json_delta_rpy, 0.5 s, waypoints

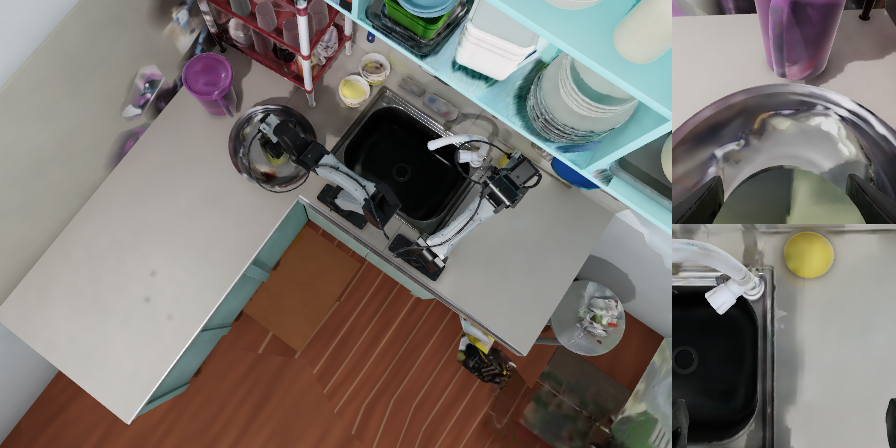R 266 -200 313, 47 0 -88, -1 -100 -1, 98. L 14 472 202, 4 82 -57, 100 -4 0, 61. Camera -307 -30 1656, 14 10 -98, 58 -81 0

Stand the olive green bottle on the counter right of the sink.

{"right": {"position": {"x": 0.0, "y": 0.0, "z": 0.1}}, "left": {"position": {"x": -0.3, "y": 7.2, "z": 34.0}, "rotation": {"roll": 4.9, "pitch": -0.2, "yaw": -0.1}, "grip": 0.57}}
